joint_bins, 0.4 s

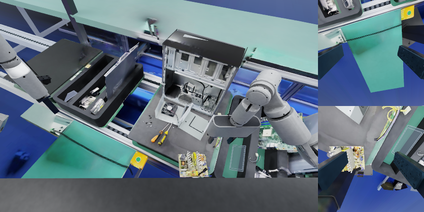R joints -54 70 54 -110 42 123 50, 332 -268 152, 1 1 -100, -1 -100 -1, 76. L joints -143 -66 124 -107 -63 132 -15, 412 422 327, -4 -1 -100, -66 -75 4, 94. Torso joints 368. Base. Camera 64 2 788, 59 0 -81, 0 -100 0

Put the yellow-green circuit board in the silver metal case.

117 157 95 139 103 114 153 195 128 128 128 128 128 128 128 255 128 128 128 128
